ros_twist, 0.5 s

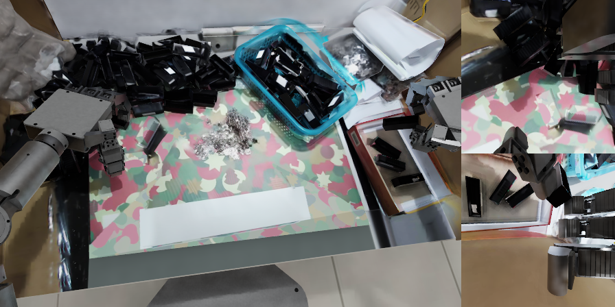R 515 -413 140, 19 -12 -97, -90 37 -22, 17, tips -59 -77 128, -64 -103 127, -35 -109 116, -6 -90 64. L 533 252 68, -35 -13 -93, 92 14 -36, 121, tips -61 50 146, -92 187 128, -69 212 123, -11 105 33. Camera 276 105 655, 34 -17 -92, -12 -98 13

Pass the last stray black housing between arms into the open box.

right_twist: {linear: {x: 0.000, y: 0.000, z: 0.000}, angular: {x: 0.00, y: 0.00, z: 0.00}}
right_gripper: {position: 0.016}
right_thumb: {thumb_x: 0.000, thumb_y: 0.000, thumb_z: 0.000}
right_index: {index_x: 0.000, index_y: 0.000, index_z: 0.000}
right_middle: {middle_x: 0.000, middle_y: 0.000, middle_z: 0.000}
right_ring: {ring_x: 0.000, ring_y: 0.000, ring_z: 0.000}
left_twist: {linear: {x: 0.000, y: -0.002, z: -0.006}, angular: {x: -0.01, y: 0.00, z: 0.00}}
left_gripper: {position: 0.124}
left_thumb: {thumb_x: 0.000, thumb_y: 0.000, thumb_z: 0.000}
left_index: {index_x: 0.000, index_y: 0.000, index_z: 0.000}
left_middle: {middle_x: 0.000, middle_y: 0.000, middle_z: 0.000}
left_ring: {ring_x: 0.000, ring_y: 0.000, ring_z: 0.000}
